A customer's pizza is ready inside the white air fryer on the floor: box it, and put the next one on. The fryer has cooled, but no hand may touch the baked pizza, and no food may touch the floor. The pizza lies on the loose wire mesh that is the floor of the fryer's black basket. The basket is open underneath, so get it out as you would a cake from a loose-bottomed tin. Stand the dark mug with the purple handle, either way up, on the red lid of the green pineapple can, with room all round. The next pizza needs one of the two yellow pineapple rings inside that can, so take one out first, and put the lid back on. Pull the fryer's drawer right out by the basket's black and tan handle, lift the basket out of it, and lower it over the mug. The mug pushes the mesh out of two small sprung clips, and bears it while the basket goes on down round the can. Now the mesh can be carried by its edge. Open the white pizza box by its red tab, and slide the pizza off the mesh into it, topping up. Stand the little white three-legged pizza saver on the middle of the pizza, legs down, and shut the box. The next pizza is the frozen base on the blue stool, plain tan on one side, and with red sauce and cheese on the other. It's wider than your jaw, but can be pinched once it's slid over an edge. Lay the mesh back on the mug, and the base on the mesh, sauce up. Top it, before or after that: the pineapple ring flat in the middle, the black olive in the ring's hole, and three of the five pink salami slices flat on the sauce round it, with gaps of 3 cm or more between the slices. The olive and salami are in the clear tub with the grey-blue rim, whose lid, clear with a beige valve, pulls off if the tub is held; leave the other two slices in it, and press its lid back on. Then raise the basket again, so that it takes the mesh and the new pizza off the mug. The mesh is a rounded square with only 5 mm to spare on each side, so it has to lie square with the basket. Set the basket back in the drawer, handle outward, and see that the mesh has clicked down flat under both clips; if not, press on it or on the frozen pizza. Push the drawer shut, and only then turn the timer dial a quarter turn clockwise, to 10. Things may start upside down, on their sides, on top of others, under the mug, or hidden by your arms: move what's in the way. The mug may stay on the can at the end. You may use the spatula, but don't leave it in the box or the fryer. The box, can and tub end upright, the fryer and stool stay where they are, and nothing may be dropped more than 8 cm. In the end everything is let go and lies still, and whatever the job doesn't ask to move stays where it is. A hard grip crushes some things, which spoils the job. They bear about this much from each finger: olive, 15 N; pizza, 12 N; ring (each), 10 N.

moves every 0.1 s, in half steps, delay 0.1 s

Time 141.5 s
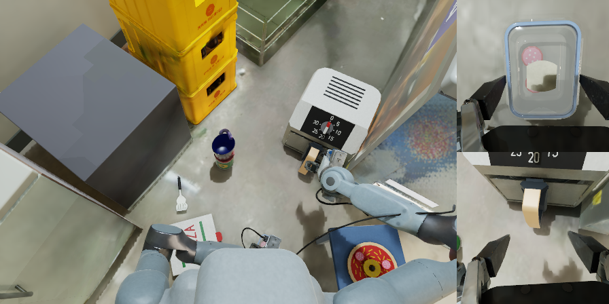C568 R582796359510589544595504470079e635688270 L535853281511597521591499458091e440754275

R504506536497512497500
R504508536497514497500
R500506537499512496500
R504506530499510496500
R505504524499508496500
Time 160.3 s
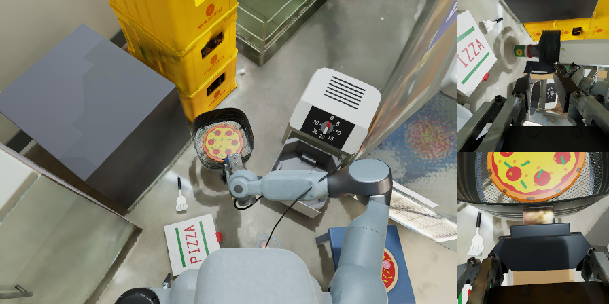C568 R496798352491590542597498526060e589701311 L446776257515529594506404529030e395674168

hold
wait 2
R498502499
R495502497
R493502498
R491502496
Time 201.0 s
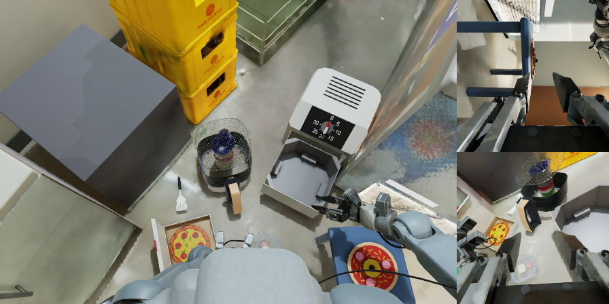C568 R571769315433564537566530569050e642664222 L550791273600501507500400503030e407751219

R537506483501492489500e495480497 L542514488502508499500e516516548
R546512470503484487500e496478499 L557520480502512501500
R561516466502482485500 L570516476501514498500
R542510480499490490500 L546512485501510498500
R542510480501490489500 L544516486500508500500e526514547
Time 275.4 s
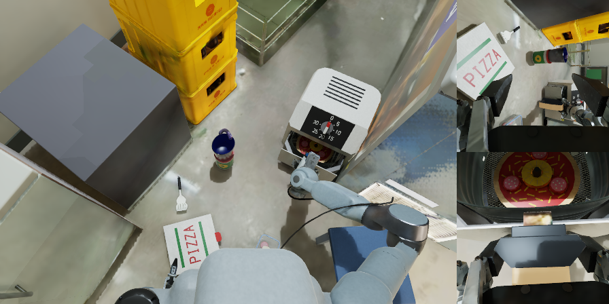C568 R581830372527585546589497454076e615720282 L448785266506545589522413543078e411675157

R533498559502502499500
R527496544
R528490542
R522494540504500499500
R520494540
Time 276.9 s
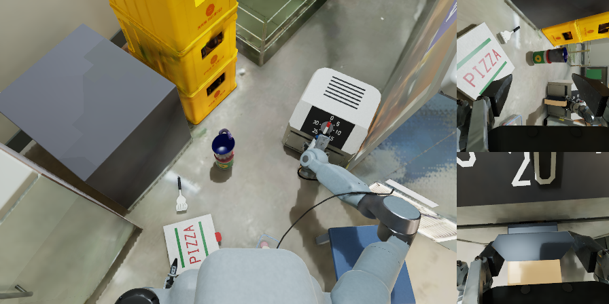C568 R592828390528583548588497453076e611720287 L448785266506545589522413543078e411675157

R478454479e524492481
R485472490e513500486
R491492496
R497500497
hold
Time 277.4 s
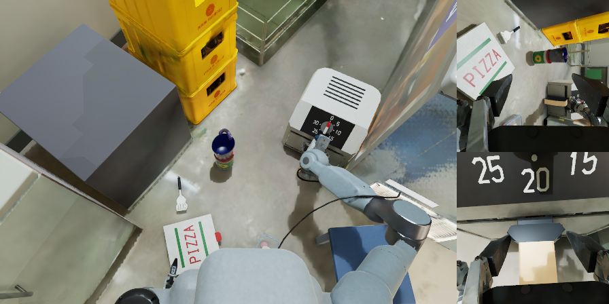C568 R589821387528583548588498453076e615718284 L448785266506545589522413543078e411675157

hold
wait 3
R491474484501500498500
R483448469505500496500
R472434466508498498500
R470434467508498498500
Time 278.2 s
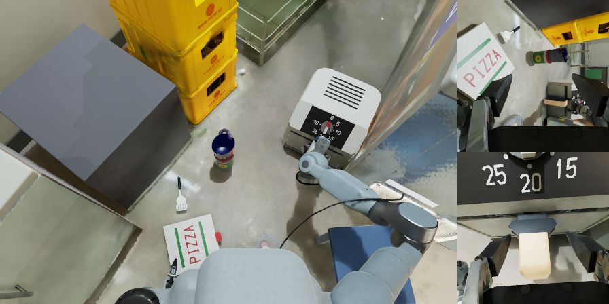C568 R588815383530581550588496453076e618716281 L448785266506545589522413543078e411675157

R476434480508498498460
R482436488508498500460
R496436509510500497467e513492486
R505440524508500498486e508496492
R512446536508500498495
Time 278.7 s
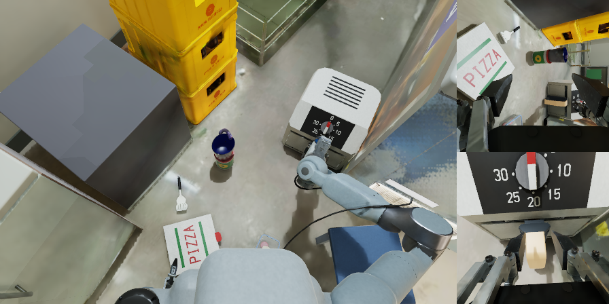C568 R586799380532577555588497453035e623712278 L448785266506545589522413543078e411675157

R523446545507500496500
R527442553508500498500
R530442554508500498500
R519466532
R506488513
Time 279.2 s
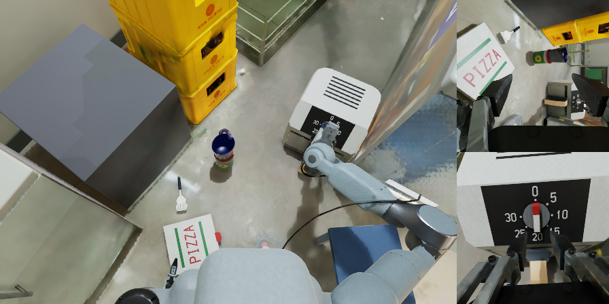C568 R591786390534573559588497453033e624709279 L448785266506545589522413543078e411675157

hold
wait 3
R507516519
R516534535
R522536533
R522532525
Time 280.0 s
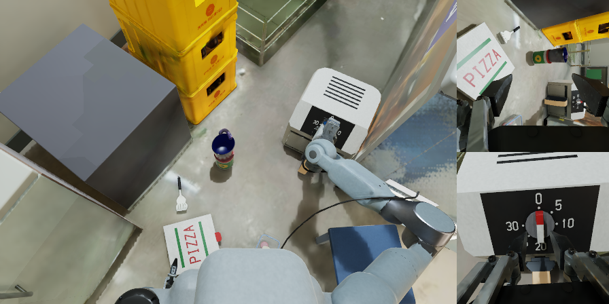C568 R593789395533573560589498454033e622710281 L448785266506545589522413543078e411675157

R516528518
R512524513
R508514506
R502506501
R498502501500500500494
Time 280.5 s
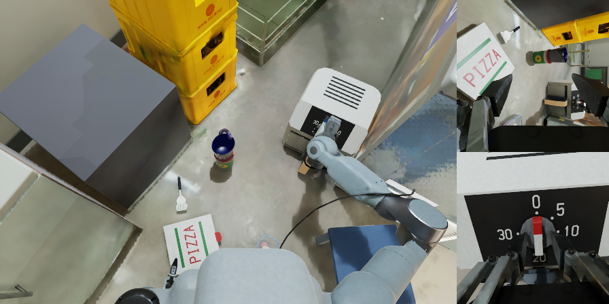C568 R596794399534573560588498453033e620711283 L448785266506545589522413543078e411675157

R498502499500500500494
R499502498500500500488
R499502498500500500488
R500502500500500500488
R500500500500500500489
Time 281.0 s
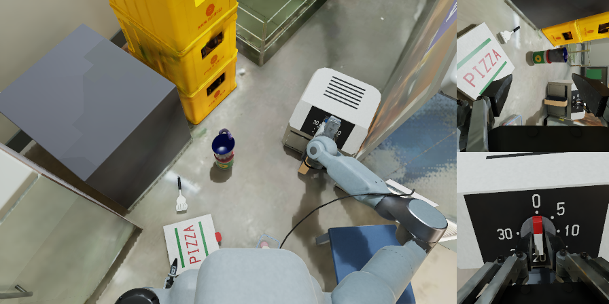C568 R596794399534573560588497453018e620712283 L448785266506545589522413543078e411675157

R500500500500500500491
R500500500500500500495
hold
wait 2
R500500500509518516504
R500500500517536532500
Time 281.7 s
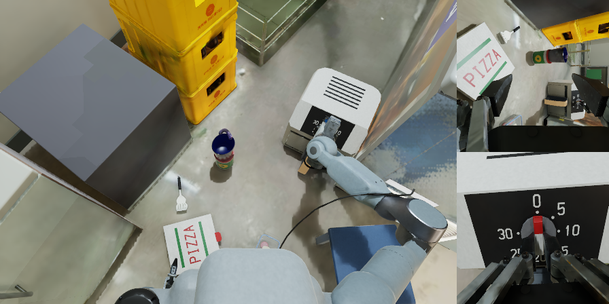C568 R596794399534573560587500451011e619712283 L448785266506545589522413543078e411675157

R500500500519542536500
R500500500519542536500
R500500500521542538500e488542479
R498500501521542538500e485544477
R498500501519542538500
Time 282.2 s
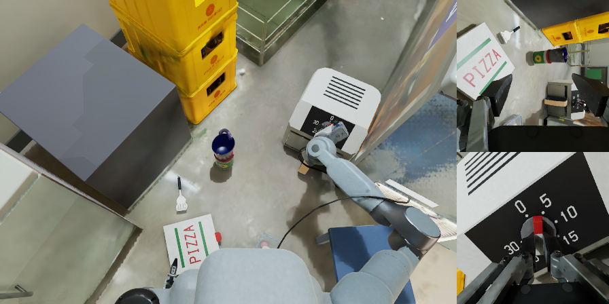C568 R596795399533573560556536426011e617720279 L448785266506545589522413543078e411675157

R498500501519542538500
R498500501519542538500
R499500502519542538500
R499500502521542538500e458566468
R499498502521542538500e444578464
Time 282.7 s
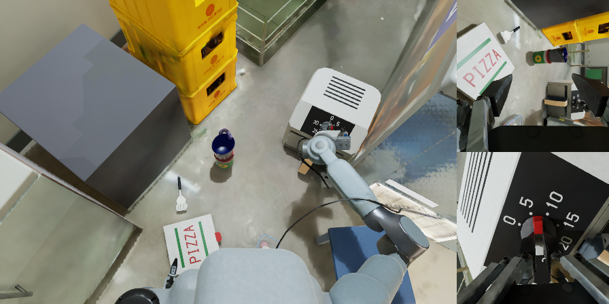C568 R595795399531573561508562422011e612730274 L448785266506545589522413543078e411675157

R499500502522542540500
R497498503522542540500
R497498503512524521500e431558476
R499498502505506509500
R497498503501500502525
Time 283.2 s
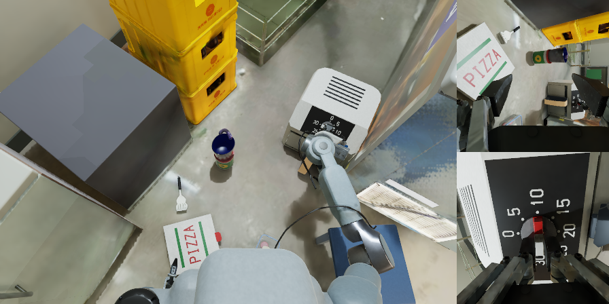C568 R595795398531572562468569435011e597746267 L448785266506545589522413543078e411675157

R497498503500500500525
R499496502500500500518
R501496504
R501498504
hold
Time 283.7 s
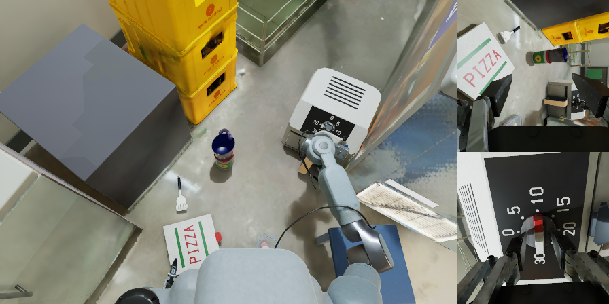C568 R595795399530572562468569435034e597747267 L448785266506545589522413543078e411675157

hold
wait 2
R492482486
R484466471
R478460465
R475462463
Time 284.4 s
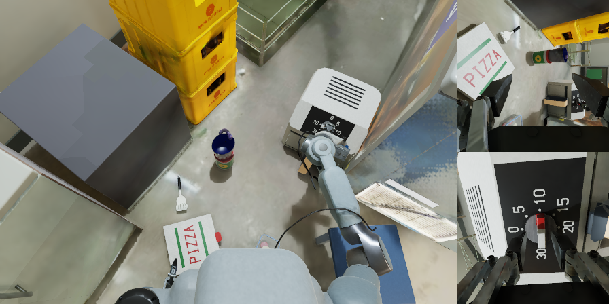C568 R593791395531572562468569435034e596748265 L448785266506545589522413543078e411675157

R477460463e479522471
R477460463e480520472
R483476478
R494492493
hold
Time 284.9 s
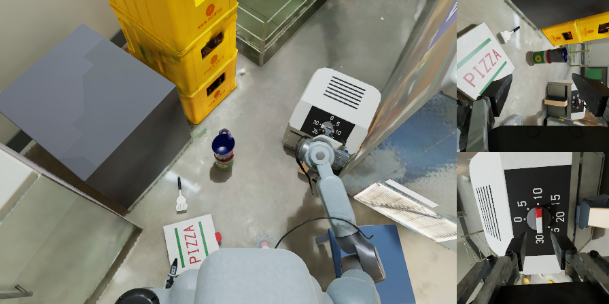C568 R589782388530572562468569435034e593752260 L448785266506545589522413543078e411675157

R499502496
R499502496
hold
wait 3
R491492482500500500540
R483486468500500500540
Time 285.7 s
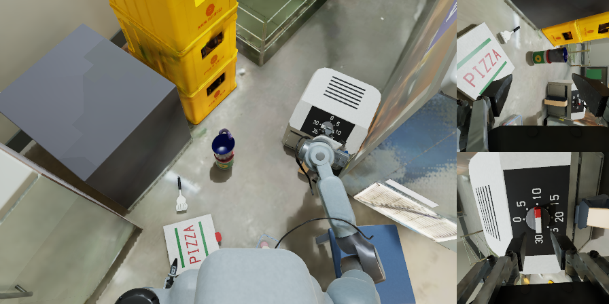C568 R589782387530572562468569435040e592752259 L448785266506545589522413543078e411675157

R479484469500498500540e472522473
R487490483501500502537e459524480
R489492484501500502525
R491492484501500502513
R489490484e460520482
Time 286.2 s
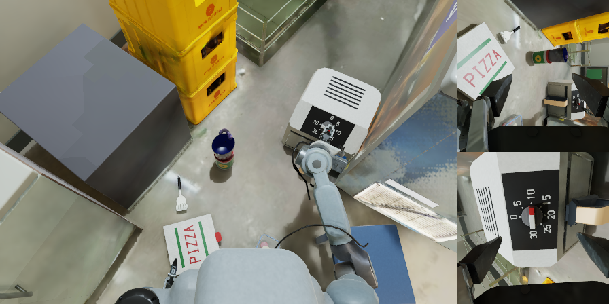C568 R585780381530572562468569435100e587756254 L448785266506545589522413543078e411675157

R494492485e445524480
R490498486
R495494489
R493492490e461512488
R493494490e454514486
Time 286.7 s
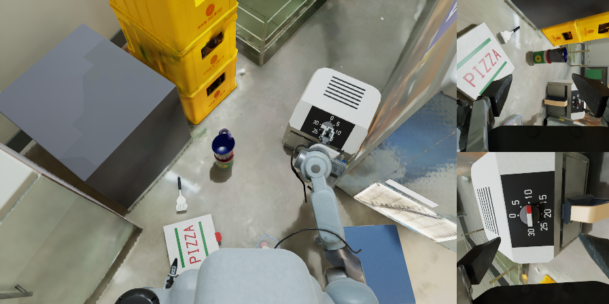C568 R584778378530572562468569435101e581759251 L448785266506545589522413543079e411675157

R493500491
hold
hold
hold
hold
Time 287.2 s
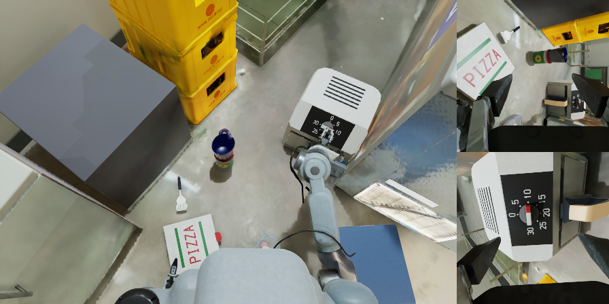C568 R583777377530572562468569435101e575760250 L448785266506545589522413543079e411675157

hold
hold
hold
hold
hold
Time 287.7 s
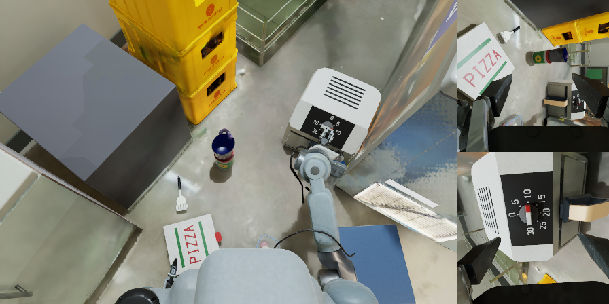C568 R583777377530572562468569435101e575760250 L448785266506545589522413543079e411675157

hold
hold
hold
hold
hold
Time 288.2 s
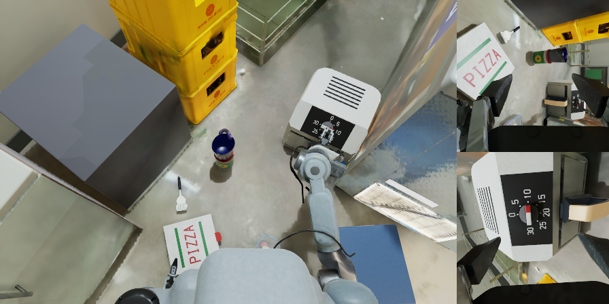C568 R583777377530572562468569435101e575760250 L448785266506545589522413543079e411675157

done
